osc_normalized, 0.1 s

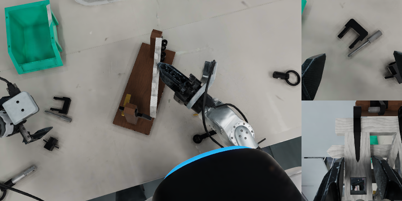R 308 -47 125, 87 50 0, 0 0 -100, 34. L 308 263 69, 27 -51 -82, -95 -28 -15, 81. Camera 91 48 675, 27 -8 -96, -30 -95 0

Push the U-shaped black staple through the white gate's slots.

[-0.001, 0.003, -0.005, 0.003, 0.002, -0.002, 1.00, 0.000, 0.000, 0.000, 0.000, 0.000, 0.000, -1.00]
